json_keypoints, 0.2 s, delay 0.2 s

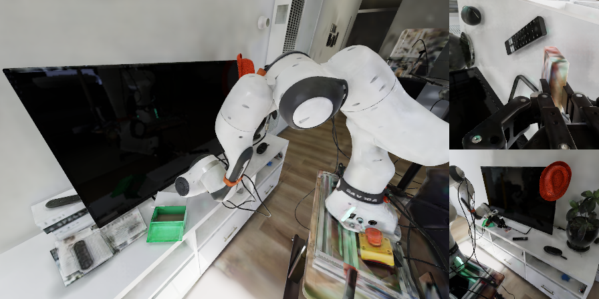R 534 20 82, 2 -83 -55, -2 55 -83, 17. Camera 199 598 678, 41 -74 -53, -86 -50 3
{"arm": {"points": [531.7, 120.4, 147.6, 534.6, 10.2, 96.8, 533.9, 30.4, 66.2]}}

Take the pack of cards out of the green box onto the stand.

{"arm": {"points": [528.4, 99.2, 117.6, 531.4, -9.8, 66.6, 531.8, 0.1, 49.3]}}
